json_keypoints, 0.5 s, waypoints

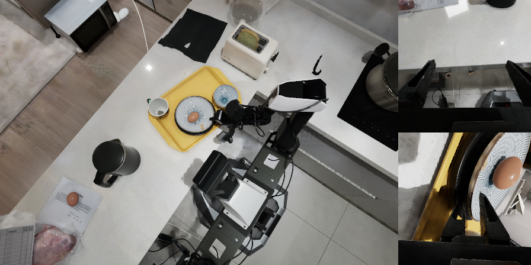R 307 -214 47, 67 27 -69, 65 23 72, 17. L 143 332 112, 91 0 -42, -2 -100 -3, 101. Camera 207 29 911, 13 -18 -98, -80 -59 0
{"right": {"points": [226.9, -245.9, 130.2, 295.4, -218.0, 33.9, 319.2, -209.5, 60.3]}, "left": {"points": [33.6, 332.6, 162.4, 141.6, 272.0, 110.2, 143.6, 392.9, 114.2]}}

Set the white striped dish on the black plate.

{"right": {"points": [218.9, -248.2, 141.3, 287.1, -221.6, 44.6, 310.6, -213.2, 70.0]}}
